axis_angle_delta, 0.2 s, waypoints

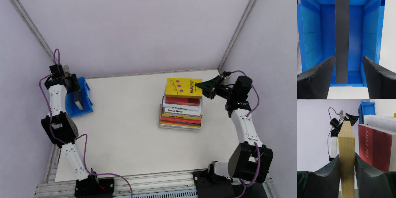R 375 -250 324, 70 71 -11, -4 -11 -99, 20. L 545 448 150, 62 13 -77, 26 -97 4, 45. Camera -101 14 976, 54 -2 -84, -7 -100 -2

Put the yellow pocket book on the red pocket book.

right position: 0.0 0.0 0.0; gripper: 0.0
left position: 0.7 1.0 -0.2; rotation: 0.86 0.13 -0.49 2.8; gripper: 4.4
